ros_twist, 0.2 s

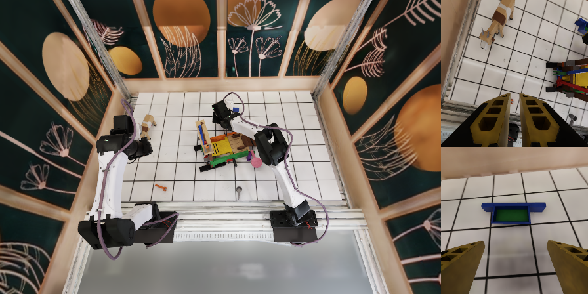R 535 -24 58, 73 -4 -68, -8 -100 -3, 92. L 237 318 221, 44 -1 -90, 27 -95 14, 10. Camera -182 3 951, 51 1 -86, -1 -100 -1

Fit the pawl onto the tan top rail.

right_twist: {linear: {x: 0.042, y: -0.005, z: -0.098}, angular: {x: -0.05, y: 0.09, z: -0.01}}
right_gripper: {position: 0.093}
left_twist: {linear: {x: -0.083, y: -0.018, z: -0.136}, angular: {x: -0.37, y: 0.43, z: 0.96}}
left_gripper: {position: 0.020}
